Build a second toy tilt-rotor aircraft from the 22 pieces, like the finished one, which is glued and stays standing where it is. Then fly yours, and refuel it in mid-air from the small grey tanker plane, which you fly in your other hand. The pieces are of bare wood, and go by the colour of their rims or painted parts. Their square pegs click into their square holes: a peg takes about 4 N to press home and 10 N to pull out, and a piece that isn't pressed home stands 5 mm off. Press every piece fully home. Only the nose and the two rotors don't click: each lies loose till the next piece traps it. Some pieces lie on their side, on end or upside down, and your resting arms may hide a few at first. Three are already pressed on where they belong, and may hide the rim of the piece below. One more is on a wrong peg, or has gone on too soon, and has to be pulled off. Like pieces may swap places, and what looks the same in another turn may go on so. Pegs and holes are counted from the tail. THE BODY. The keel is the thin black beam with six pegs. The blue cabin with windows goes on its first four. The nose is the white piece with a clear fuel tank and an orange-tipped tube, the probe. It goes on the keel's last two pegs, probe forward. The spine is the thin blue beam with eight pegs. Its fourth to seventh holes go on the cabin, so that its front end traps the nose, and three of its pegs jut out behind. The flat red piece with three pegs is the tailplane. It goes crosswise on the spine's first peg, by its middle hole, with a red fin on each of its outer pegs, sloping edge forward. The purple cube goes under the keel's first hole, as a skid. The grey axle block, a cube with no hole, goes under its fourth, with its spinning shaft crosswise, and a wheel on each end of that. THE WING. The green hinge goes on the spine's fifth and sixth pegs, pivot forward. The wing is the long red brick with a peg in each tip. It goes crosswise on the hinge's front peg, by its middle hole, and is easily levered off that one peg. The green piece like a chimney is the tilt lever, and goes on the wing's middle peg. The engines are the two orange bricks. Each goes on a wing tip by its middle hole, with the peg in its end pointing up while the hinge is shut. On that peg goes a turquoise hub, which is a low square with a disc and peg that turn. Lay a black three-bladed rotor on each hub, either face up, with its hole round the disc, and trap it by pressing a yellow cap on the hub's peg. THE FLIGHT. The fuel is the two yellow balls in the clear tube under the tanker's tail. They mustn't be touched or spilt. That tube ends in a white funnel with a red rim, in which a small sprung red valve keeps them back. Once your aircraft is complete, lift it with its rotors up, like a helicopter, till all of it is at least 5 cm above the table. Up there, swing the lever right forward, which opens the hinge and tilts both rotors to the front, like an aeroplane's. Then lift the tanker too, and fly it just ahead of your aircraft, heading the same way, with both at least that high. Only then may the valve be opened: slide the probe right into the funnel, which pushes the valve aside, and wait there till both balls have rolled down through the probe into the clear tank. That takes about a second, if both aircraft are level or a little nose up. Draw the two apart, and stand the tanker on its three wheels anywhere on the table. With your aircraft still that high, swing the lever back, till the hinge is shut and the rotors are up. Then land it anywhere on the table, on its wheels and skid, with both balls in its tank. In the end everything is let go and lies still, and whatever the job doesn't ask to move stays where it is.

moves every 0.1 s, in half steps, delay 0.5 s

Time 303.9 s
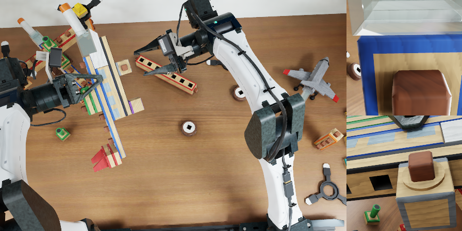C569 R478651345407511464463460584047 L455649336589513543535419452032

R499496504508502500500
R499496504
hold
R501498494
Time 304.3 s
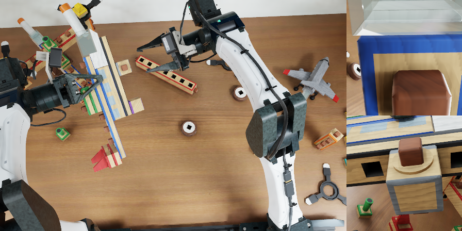C569 R480652348406512467465460585047 L455649336589513543535419453032

R501498494
R501496494
R501490496
R501486496
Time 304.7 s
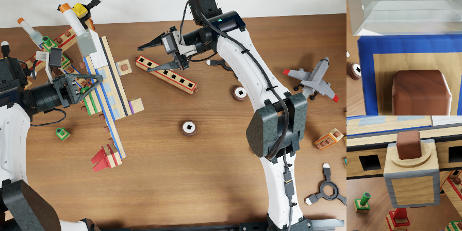C569 R480652349406513468466457583047 L455649336589513543535419453032

R500488498
R500494498
hold
hold
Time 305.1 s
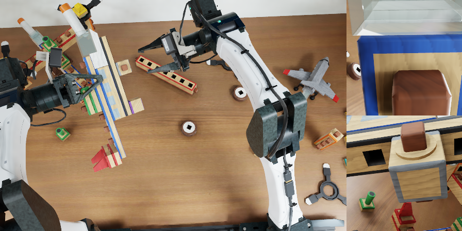C569 R480654348406513468465460585047 L455649336589513543535419453032

hold
R503498505
R506496510501500502500
R514492518508502502500
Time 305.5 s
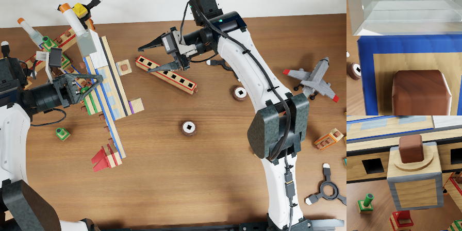C569 R480652348406513468465459584047 L455649336589513543535419453032

R521500525508504502500
R534500520501508494500
R547502511493512486500
R565496503486524470500 L514494491501502504490
R581482494483534457500 L528486484504504509490
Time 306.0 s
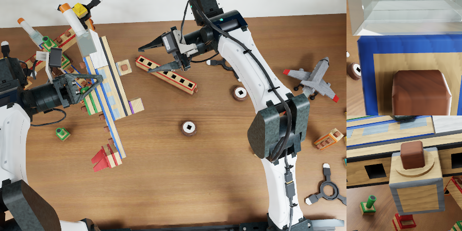C569 R481650347406514468465460585047 L455649336589513543535419453032

R592478485473542448500 L558476462511506525490
R592486483466548445500 L585472446514508538490
R580516490463548448500 L594474423522500556490
R570536498460548452500 L589480412525492570490
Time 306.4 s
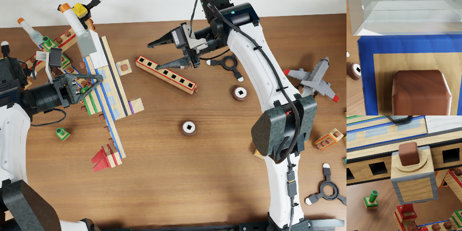C569 R489649348405518473468467589047 L456649336589513543535419453032

R552542504464540463500 L556492412529476577490
R541538508472532471500 L523500421533464578490
R519540505476522478530 L479514450529450568490
R502546500478514480530 L453520474527444562490
